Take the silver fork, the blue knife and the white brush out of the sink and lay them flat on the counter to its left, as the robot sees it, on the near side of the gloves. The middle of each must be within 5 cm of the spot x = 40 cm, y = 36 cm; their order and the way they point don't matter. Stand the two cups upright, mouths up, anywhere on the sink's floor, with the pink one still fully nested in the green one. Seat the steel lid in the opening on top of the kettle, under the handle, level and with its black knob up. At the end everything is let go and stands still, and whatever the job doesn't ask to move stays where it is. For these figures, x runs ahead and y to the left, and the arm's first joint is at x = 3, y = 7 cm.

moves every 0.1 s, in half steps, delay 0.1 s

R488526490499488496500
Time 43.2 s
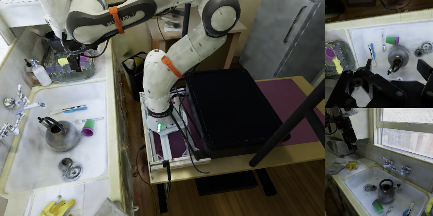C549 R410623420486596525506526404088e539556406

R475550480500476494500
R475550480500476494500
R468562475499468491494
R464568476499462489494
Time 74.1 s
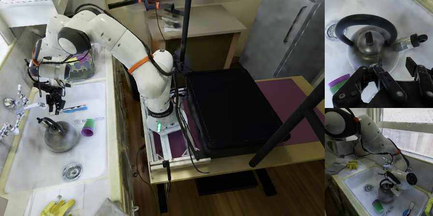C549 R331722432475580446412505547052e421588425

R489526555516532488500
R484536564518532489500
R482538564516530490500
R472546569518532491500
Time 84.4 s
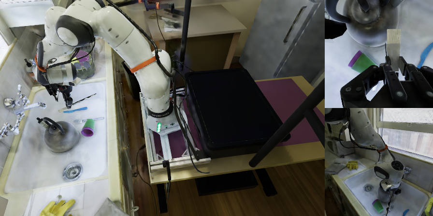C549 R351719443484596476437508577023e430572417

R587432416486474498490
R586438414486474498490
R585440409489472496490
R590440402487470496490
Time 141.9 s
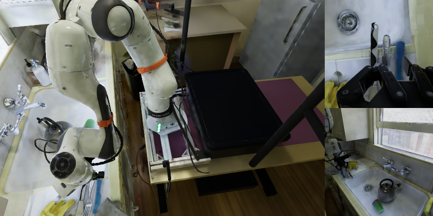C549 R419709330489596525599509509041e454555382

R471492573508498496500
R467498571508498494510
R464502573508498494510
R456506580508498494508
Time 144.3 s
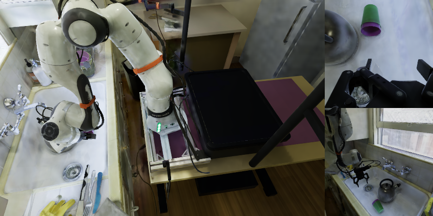C549 R391724392496588548600504501089e438564394

R469548564519502512500
R469550566520502515500
R468552569522502517500
R464556581526502523500
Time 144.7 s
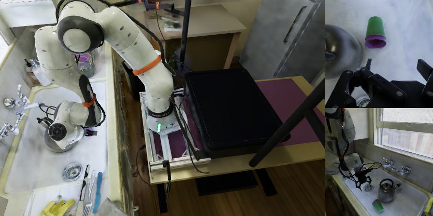C549 R388728402491583554599511500089e434568393

R469550566522502517500
R468554568522502517500
R466552567521500519500
R466550569523500520500
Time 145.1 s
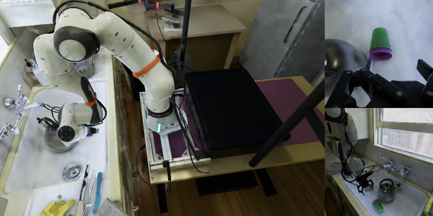C549 R385733412484578561598520500089e430573391

R469550564522500517500
R475542547517500512500
R475542534514500509500
R476540528510498507500
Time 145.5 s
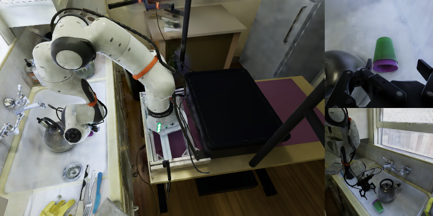C549 R383737420479572566596527501089e426578390

R477540526509498505500
R480538525509498505500
R482538524510498503500
R483538522508498502500
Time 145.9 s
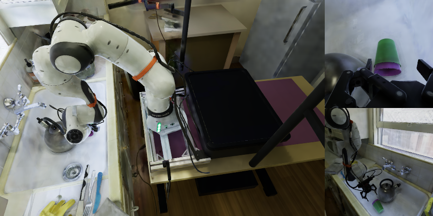C549 R381739423478570567596529501089e424581389

R483536522508498502500
R483536522507498504500
R486532519507498504500
R487528515506498502500
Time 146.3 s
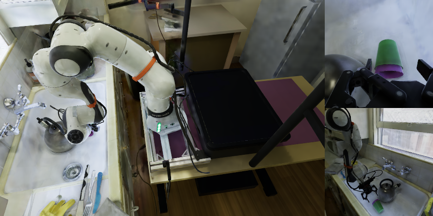C549 R380741425477570568595530502089e423583389

R490526512506498502500
R489524509
R491522510
R491522510
R491522510
R491522510
R493522510
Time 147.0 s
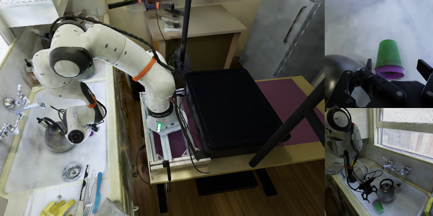C549 R380742425476569568595530502089e422584389

R493520508
R496516505
R497510503
R495506503
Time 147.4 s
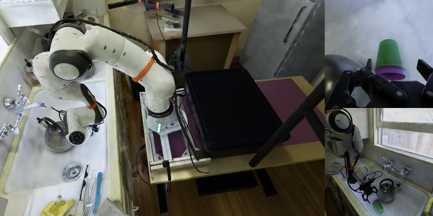C549 R379744426476568569595530503089e421586389

R497504501
R497504501
hold
hold
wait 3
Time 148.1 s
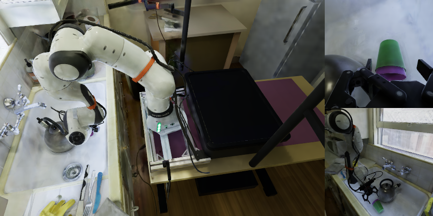C549 R379744426476568569595531503089e421587389

hold
hold
hold
hold
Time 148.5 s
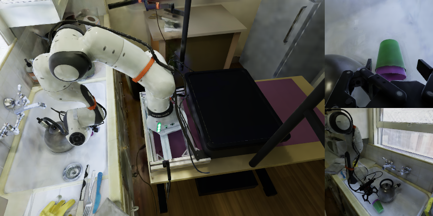C549 R379745426476567570595531503089e421588389

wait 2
R496520507
R490540512
R484558524
R480572536
R479576541
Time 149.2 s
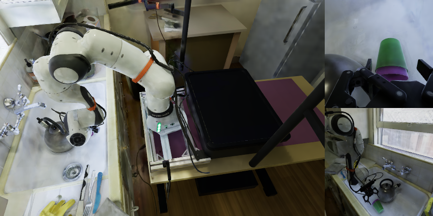C549 R377749428475567570595531504089e419591389

R478574543
R481558534
R485544520
R489526507
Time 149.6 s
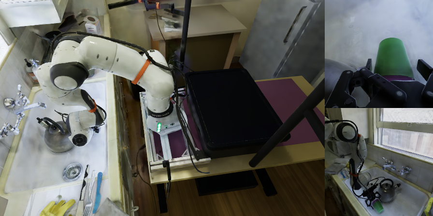C549 R375757434476566571595531504089e415600392

R492516499
R494508498494500498460
R499506497494500498460
R501506498494500498460
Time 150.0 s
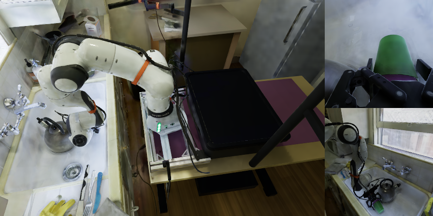C549 R374759435475566571595532504081e414602392

R503506499495500496460
R506508500495500496460
R506508500495500496460
R506508500495500496460
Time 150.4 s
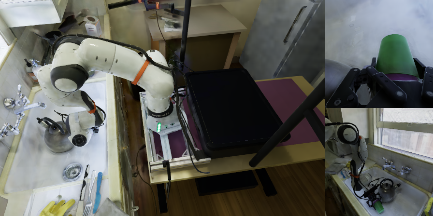C549 R373759435475566571595532504073e415602392

R506508500495500496490
R506508500495500496490
R506508500
R506508500
R507484498495500496490
R508458496493500496490
R513416485482500492490
R520374477470500488490
R527336467457498482490
